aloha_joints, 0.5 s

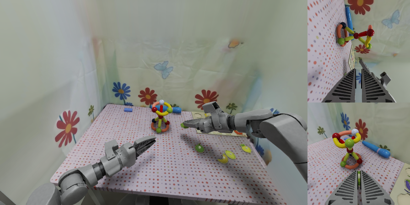R joints -74 -38 6 -127 27 -61 32, 409 -156 114, 62 55 -57, 63 -77 -6, 7. L joints 97 10 -13 -114 -103 58 3, 289 29 117, 63 -77 -8, 5 -7 100, 15. Base. Camera -116 25 587, 84 0 -54, 0 -100 0
[1.696, 0.176, -0.226, -1.991, -1.798, 1.014, 0.050, 0.13, -1.300, -0.657, 0.105, -2.224, 0.476, -1.062, 0.564, 0.06, 0.000, 0.000, 0.000]

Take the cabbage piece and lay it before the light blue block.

[1.696, 0.176, -0.226, -1.991, -1.798, 1.014, 0.050, 0.13, -1.327, -0.712, 0.087, -2.277, 0.523, -1.031, 0.623, 0.01, 0.000, 0.000, 0.000]
